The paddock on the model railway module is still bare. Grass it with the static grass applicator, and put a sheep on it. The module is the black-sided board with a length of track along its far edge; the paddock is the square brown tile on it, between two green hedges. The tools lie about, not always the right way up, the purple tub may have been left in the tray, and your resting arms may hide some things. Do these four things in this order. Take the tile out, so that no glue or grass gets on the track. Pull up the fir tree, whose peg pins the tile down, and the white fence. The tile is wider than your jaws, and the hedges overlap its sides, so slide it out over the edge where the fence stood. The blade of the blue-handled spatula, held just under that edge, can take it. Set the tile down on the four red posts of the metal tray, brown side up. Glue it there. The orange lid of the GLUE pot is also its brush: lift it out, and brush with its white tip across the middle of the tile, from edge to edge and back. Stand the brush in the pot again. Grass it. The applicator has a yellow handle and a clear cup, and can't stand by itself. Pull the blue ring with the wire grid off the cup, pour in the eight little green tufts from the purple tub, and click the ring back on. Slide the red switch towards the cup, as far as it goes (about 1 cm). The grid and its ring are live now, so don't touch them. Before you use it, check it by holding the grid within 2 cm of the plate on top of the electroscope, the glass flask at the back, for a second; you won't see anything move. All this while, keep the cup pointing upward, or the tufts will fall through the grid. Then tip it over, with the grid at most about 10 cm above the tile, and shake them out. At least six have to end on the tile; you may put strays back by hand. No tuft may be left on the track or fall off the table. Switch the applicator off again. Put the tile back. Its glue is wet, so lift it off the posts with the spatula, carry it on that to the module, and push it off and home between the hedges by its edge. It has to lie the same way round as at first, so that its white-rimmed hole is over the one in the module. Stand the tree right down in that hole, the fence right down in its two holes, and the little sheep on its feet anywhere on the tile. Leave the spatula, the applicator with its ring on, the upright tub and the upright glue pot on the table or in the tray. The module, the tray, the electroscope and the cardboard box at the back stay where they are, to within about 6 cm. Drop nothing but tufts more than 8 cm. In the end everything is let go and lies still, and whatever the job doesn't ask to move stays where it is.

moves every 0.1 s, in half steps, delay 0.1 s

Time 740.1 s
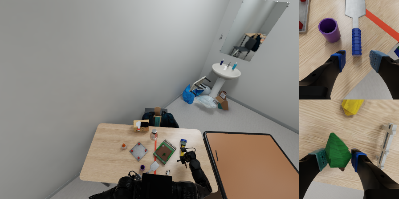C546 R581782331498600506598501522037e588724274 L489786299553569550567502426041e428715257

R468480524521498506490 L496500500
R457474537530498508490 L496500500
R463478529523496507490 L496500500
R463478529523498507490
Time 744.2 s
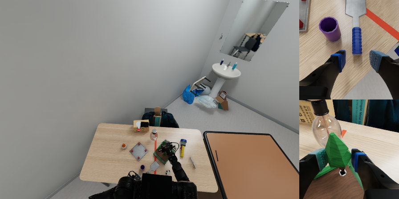C546 R538774371471537588595503530037e565737278 L488786299553569550567502426041e428715257

R498504504
R498506499
R498506499
R498506499
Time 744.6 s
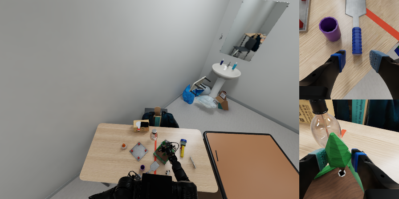C546 R538775371471536589595503530037e564737279 L488786299553569550567502426041e428715257

R497506501
R497506501
R498506499
R501510498
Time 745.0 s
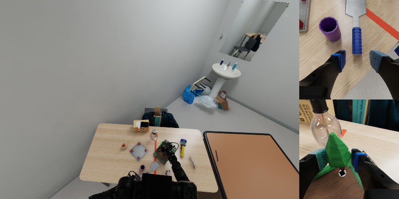C546 R538775372471536589595503530037e564737280 L488786299553569550567502426041e428715257

R500512500
R500500500500500500490
R500500500
hold
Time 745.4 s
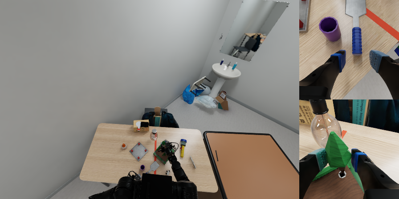C546 R538775372470534589595503530037e564737280 L488786299553569550567502426041e428715257

hold
R501504498
R507504495
R513502493498504499490
R510500494
R507502495
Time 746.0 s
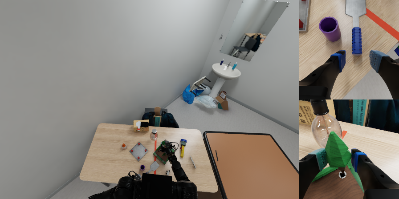C546 R538775372470535589595503530037e564737280 L488786299553569550567502426041e428715257

R507504495
R502502496502502501490
R498500499502500501490
R496502500
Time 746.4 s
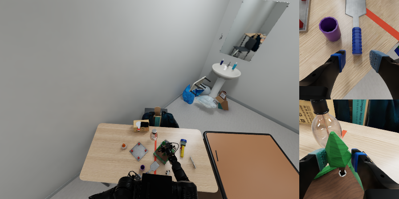C546 R538775371471534589595503530037e564737279 L488786299553569550567502426041e428715257

R496506498
R498508499
R498508499
R498508499
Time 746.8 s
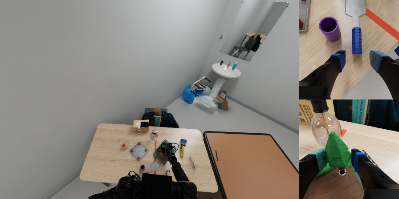C546 R538776371471535589595503530037e564737279 L488786299553569550567502426041e428715257

R498506499
R497506501
R499508502
R499512502
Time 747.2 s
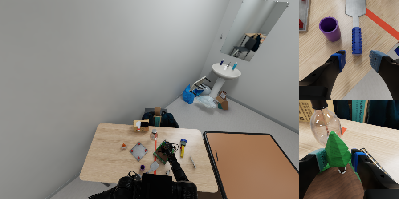C546 R538778371471535589595503530037e563737280 L488786299553569550567502426041e428715257

R499514502
R498510499
R500512500
R500514500
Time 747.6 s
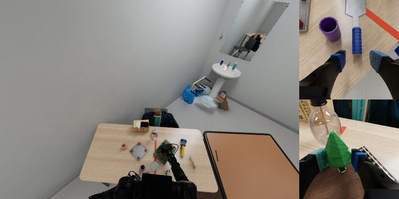C546 R538779371471534589595503530037e562737281 L488786299553569550567502426041e428715257

R500516500
R500512500
R500510500
R500500500500500500490
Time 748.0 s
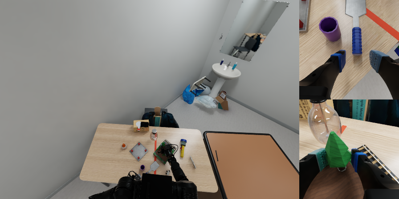C546 R538781371471533590595503530037e561737282 L488786299553569550567502426041e428715257

hold
hold
hold
hold
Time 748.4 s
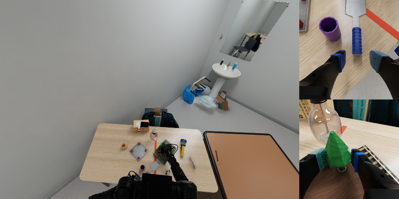C546 R538781371471534590595503530037e561737282 L488786299553569550567502426041e428715257

R499500502502500501518
R499500502502500501518
R502502501500500500516
hold
hold
